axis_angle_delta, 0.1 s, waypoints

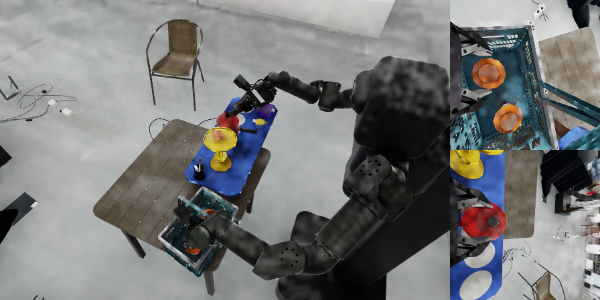R 602 -216 307, 72 1 -70, 2 -100 0, 56. L 531 391 125, 35 -16 -92, -42 -91 0, 67. Camera 228 750 1192, 26 -60 -75, -92 -39 0

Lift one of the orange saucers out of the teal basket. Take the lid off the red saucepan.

right position: 1.4 0.2 -1.4; rotation: -0.58 -0.65 0.48 0.1; gripper: 5.5
left position: 0.2 -0.4 -2.2; rotation: -0.75 0.34 0.57 0.3; gripper: 6.6
